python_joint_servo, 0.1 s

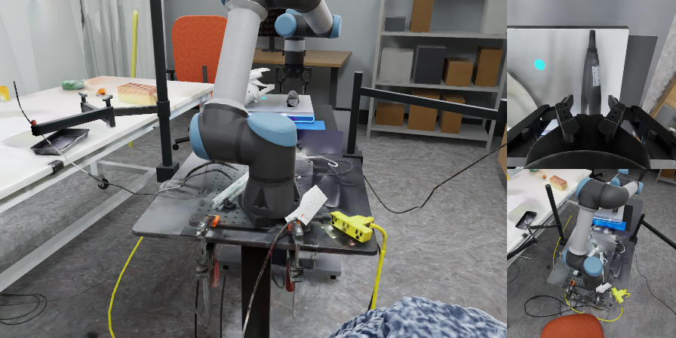R joints -219 -57 77 -106 -91 -16, 609 -331 151, -6 3 -100, -40 -92 0, 72. Camera -928 379 534, 87 -31 -39, -34 -94 0
arm.servo_j([-3.828, -1.002, 1.342, -1.842, -1.589, -0.274])
arm.gripper.move(0.072)

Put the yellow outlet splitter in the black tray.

arm.servo_j([-3.827, -1.013, 1.312, -1.803, -1.589, -0.273])
